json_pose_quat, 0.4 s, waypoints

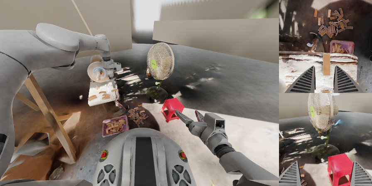R 341 -275 554, 93 -2 -38, -3 -100 -1, 119. L 646 269 535, 0 0 -100, -94 -34 -1, 44. Base. Camera 46 25 979, 74 0 -67, 0 -100 0
{"right": {"position": [0.341, -0.275, 0.554], "rotation": [0.001, 0.829, -0.015, 0.559], "gripper": 0.119}, "left": {"position": [0.646, 0.269, 0.535], "rotation": [0.003, -0.820, 0.573, -0.001], "gripper": 0.044}, "base": [0.000, 0.000, 0.000]}

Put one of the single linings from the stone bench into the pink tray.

{"left": {"position": [0.639, 0.271, 0.493], "rotation": [-0.003, -0.822, 0.569, 0.003], "gripper": 0.047}}
